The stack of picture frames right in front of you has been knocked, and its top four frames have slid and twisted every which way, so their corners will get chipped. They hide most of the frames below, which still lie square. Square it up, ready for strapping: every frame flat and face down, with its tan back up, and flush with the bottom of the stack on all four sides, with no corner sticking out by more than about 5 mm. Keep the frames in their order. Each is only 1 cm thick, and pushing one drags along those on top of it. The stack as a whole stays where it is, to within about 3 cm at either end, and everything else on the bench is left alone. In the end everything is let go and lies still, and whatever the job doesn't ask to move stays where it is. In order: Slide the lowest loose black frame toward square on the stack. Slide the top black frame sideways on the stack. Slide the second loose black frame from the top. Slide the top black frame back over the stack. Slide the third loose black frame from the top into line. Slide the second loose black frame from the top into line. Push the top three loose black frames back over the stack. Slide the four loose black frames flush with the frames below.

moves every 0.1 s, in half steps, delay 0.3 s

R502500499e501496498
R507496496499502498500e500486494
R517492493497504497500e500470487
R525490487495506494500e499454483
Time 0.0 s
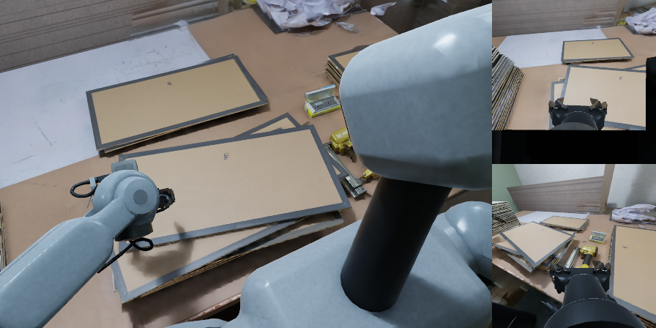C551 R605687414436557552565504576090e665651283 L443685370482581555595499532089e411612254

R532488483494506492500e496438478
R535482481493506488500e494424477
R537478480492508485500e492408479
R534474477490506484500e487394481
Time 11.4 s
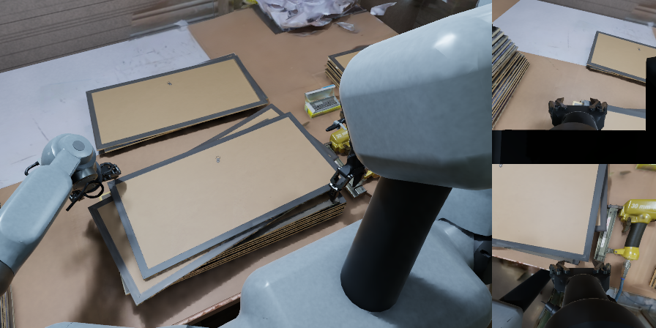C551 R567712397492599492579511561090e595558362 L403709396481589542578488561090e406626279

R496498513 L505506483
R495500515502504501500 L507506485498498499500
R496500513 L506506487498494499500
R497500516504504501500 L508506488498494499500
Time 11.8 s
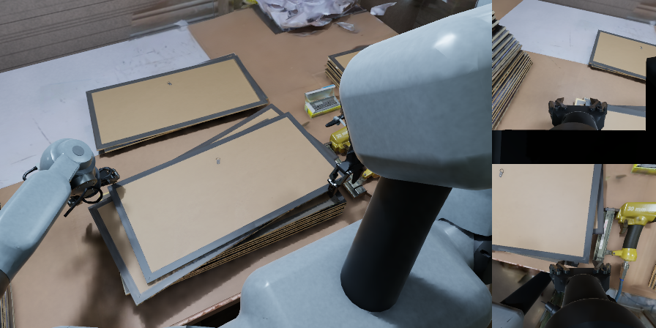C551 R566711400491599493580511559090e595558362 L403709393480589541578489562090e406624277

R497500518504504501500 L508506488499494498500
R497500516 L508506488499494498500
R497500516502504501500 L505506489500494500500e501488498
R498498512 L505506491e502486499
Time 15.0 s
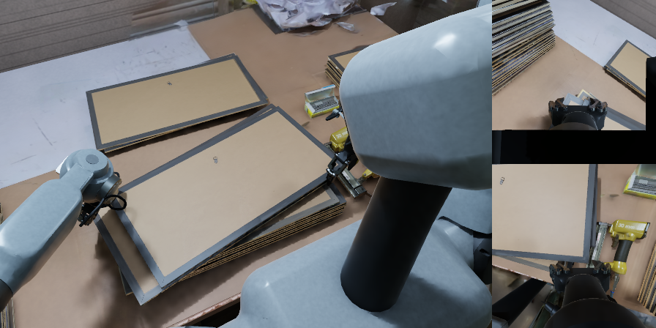C551 R566711411489599501573507568090e597560365 L408711384469589535543480588090e406624275

R505502525503482497500 L519496512501502504500
R501502523501484498500 L521496513499504504500
R499502523498484499500 L521496515499506504500
R499504525500486500500e477508514 L519496514499506504500e500510519
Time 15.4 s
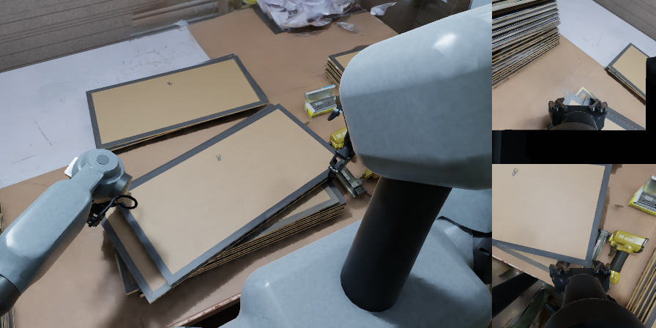C551 R566711415490599501563506578090e596561367 L411711385467588533540481590090e406627276

R499504525501486498500e473506513 L521498515499504504500e500514519
R501502523501484496500 L523498515499504502500
R497502524501486498500 L524498516499506502500
R491502522498486499500 L524496516499506504500
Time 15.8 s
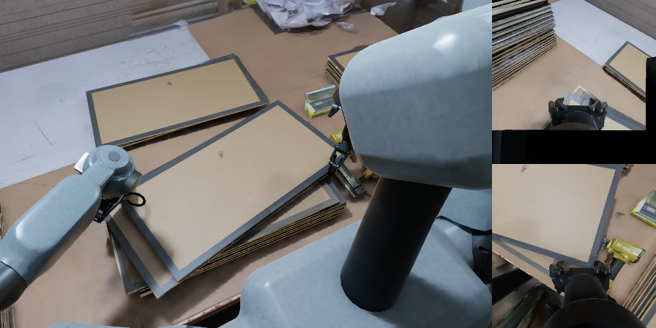C551 R565711420489599500554506584090e595562369 L413711386465588533543484589090e406627280

R489502522498484499500 L526496518501506504500
R489502522499484502500 L528498519501506502500
R490502520499486502500 L526498516499506502500
R490504520498488499500 L528496519499506502500
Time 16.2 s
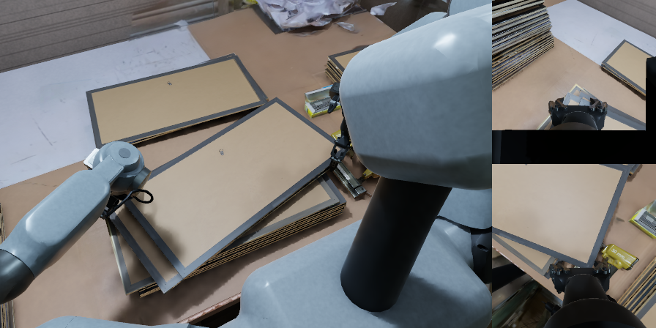C551 R566711426492600499545504589090e592564372 L416710389463587532545487588090e406627284

R486504506498492499500 L521498515
R481502492 L514498510
R477502480 L510498507
R472502475 L508498507501500496500
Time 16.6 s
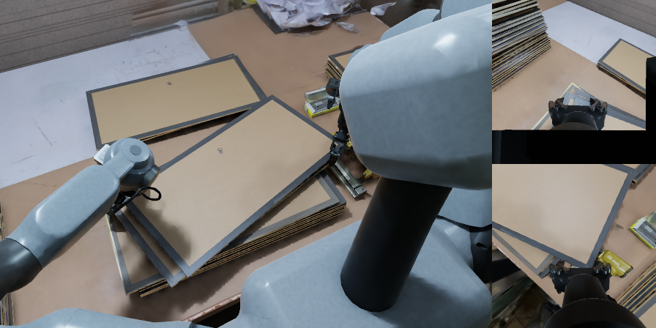C551 R565711431492600498537505593091e591566375 L419710391461586532548489587090e407626288

R473500471 L506498506
R479500473 L505498506
R481502473500500500500 L501498502501500496500
R485502474 L499498502
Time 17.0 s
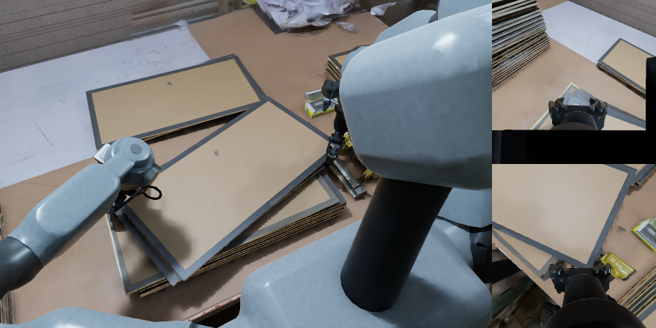C551 R561711428492600498537505593091e590565374 L419710391462587532547489587090e407626289

R482502469 L498498501
R478502468498500501500 L498498501e497512495
R473502467e504496495 L496498501e499514491
R469502463e504496495 L494498498
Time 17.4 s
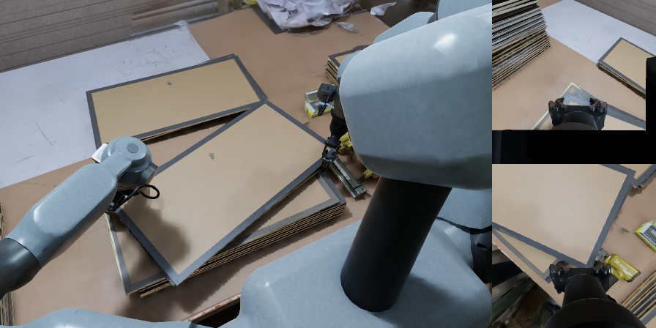C551 R559711425492600500538503593091e589564373 L418710391463587532547488587090e407627288

R465502464496500505500 L493496496
R463502464494502505500 L494496494
R464502462495500503500 L492496493
R465502462495500503500 L492496491
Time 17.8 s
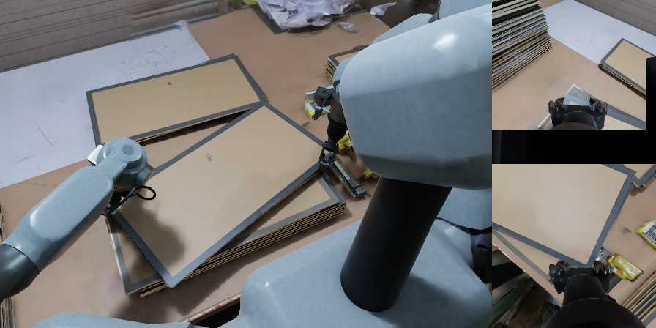C551 R556711422493600501540502592091e588563371 L415710389463587531547488588090e406628285

R467502463 L492498491
R467502465495500503500 L492498491
R468502467495502503500 L493498489501504498500
R470502468e500500500 L491498487
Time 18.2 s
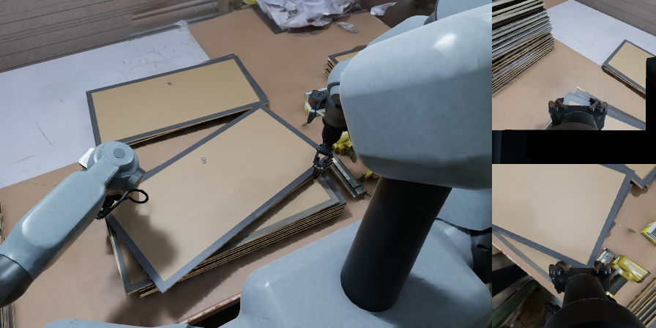C551 R552711418493600500542503591092e587563370 L412710387463587532546488588090e406629281

R475502473e506502502 L490500486
R478502477497500503500 L487500488
R484500483 L485500487
R490500486 L483498487500502500500
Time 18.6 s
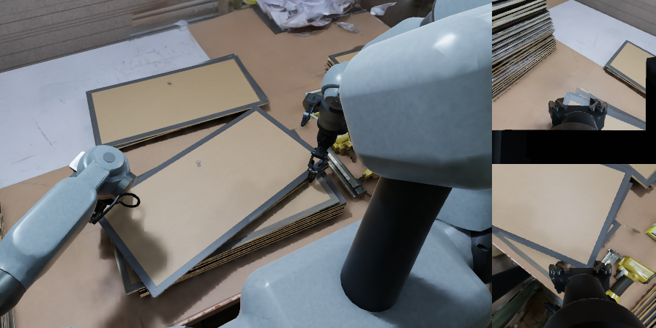C551 R549711416493600499543503590092e586562370 L409710385464587532548488587090e405629278

R494494492497498503500 L481492488
R497490497 L480486490
R499484504 L481480492502500501500
R500482506498500501500 L481476494
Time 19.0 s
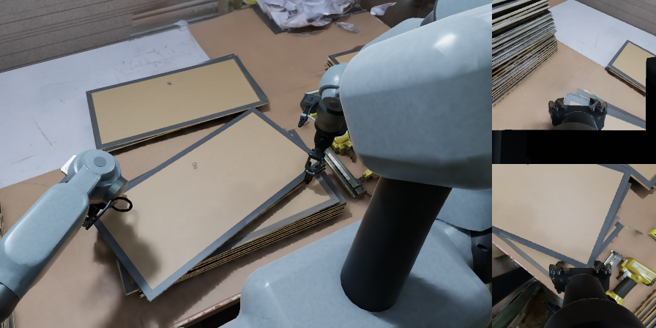C551 R547711414491600498543505590091e586562370 L405710382465588532549488586090e405629273

R501480509 L485474493504500501500
R503478511499500502500 L487472494
R503478511 L489474495502502501500
R503478509499498502500 L493476496
